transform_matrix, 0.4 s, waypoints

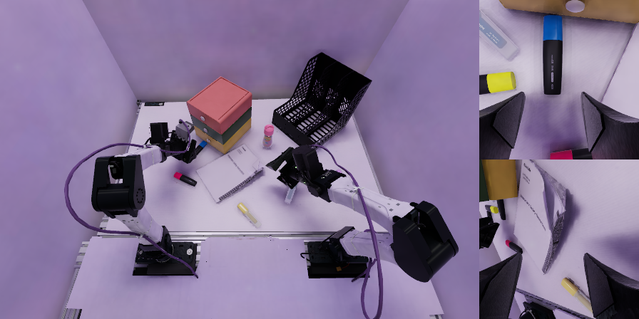R 279 -99 112, 67 36 -65, -36 -61 -71, 72. L 406 261 56, 61 -41 -68, -54 -84 2, 65. Camera -127 20 854, 52 2 -85, 0 -100 -2
right matrix: 0.648 -0.361 0.670 0.279 -0.709 -0.607 0.359 -0.099 0.277 -0.708 -0.649 0.112; gripper: 0.072
left matrix: 0.577 -0.544 0.609 0.406 -0.353 -0.839 -0.415 0.261 0.736 0.024 -0.676 0.056; gripper: 0.065

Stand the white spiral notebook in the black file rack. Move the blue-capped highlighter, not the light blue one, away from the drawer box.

right matrix: 0.535 -0.552 0.640 0.303 -0.844 -0.317 0.432 -0.031 -0.035 -0.772 -0.635 0.085; gripper: 0.070
left matrix: 0.549 -0.551 0.629 0.416 -0.358 -0.834 -0.419 0.259 0.756 0.005 -0.655 0.062; gripper: 0.064
